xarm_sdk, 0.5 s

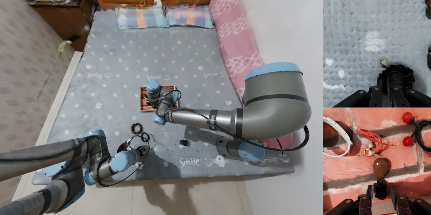R 364 25 24, 0 0 -100, -12 -99 0, 35. L -3 156 23, 0 0 -100, 71 -71 1, 12. Camera 72 -3 766, 35 -4 -94, -5 -100 2
right.set_servo_cartesian([363.8, 25.1, 24.2, 179.8, -0.2, -6.9])
right.set_gripper_position(338)
left.set_servo_cartesian([-3.4, 156.0, 22.7, 179.6, 0.0, 45.0])
left.set_gripper_position(121)

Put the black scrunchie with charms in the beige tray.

right.set_servo_cartesian([363.5, 25.2, 43.4, 179.8, -0.2, -6.8])
right.set_gripper_position(334)
left.set_servo_cartesian([-3.6, 155.3, 46.4, 179.8, 0.0, 45.0])
left.set_gripper_position(0)
